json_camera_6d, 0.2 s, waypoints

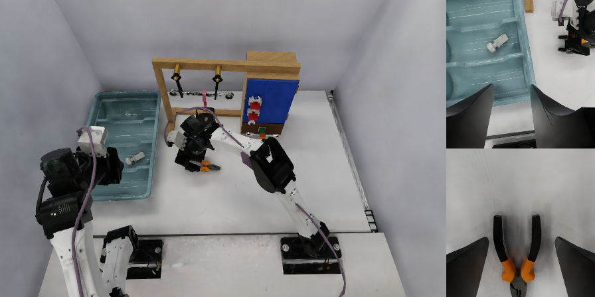R -124 50 1042, -51 38 77, 17 -83 52, 82. L -317 45 733, 8 -46 88, 100 8 -4, 46. Camera 942, 1 -53 -85
{"right": {"position": [-0.124, 0.050, 1.042], "rotation": [-0.844, -0.400, -0.358, 0.174, -0.834, 0.523], "gripper": 0.082}, "left": {"position": [-0.317, 0.045, 0.733], "rotation": [0.054, -0.884, -0.465, 0.995, 0.084, -0.044], "gripper": 0.046}}

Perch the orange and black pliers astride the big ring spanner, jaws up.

{"right": {"position": [-0.120, 0.055, 1.040], "rotation": [-0.857, -0.385, -0.342, 0.158, -0.828, 0.538], "gripper": 0.082}, "left": {"position": [-0.317, 0.045, 0.732], "rotation": [0.055, -0.884, -0.464, 0.995, 0.086, -0.046], "gripper": 0.047}}
